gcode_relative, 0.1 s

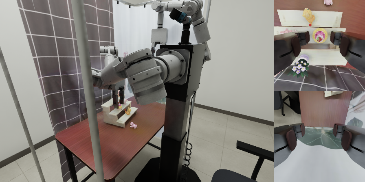R 373 -411 491, 0 4 -100, 100 -1 0, 101. L 478 55 147, -1 0 -100, -21 98 0, 80. Camera -249 797 651, 55 -76 -34, -81 -59 0

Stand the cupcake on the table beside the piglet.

T2 G91 G1 X1.6 Y1.6 Z-2.8 A0.0 B-0.1 C0.0 S80.1
